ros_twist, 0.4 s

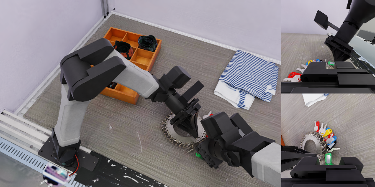R 171 -88 42, 42 13 -90, -41 -86 -32, 18. L 225 -57 50, -36 -89 -27, -93 32 17, 1. Camera -126 -3 719, 53 22 -82, 40 -92 1

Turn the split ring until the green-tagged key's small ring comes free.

right_twist: {linear: {x: 0.003, y: 0.008, z: -0.004}, angular: {x: -0.10, y: 0.01, z: 0.00}}
right_gripper: {position: 0.000}
left_twist: {linear: {x: 0.010, y: -0.008, z: 0.058}, angular: {x: -0.11, y: -0.09, z: -0.02}}
left_gripper: {position: 0.000}
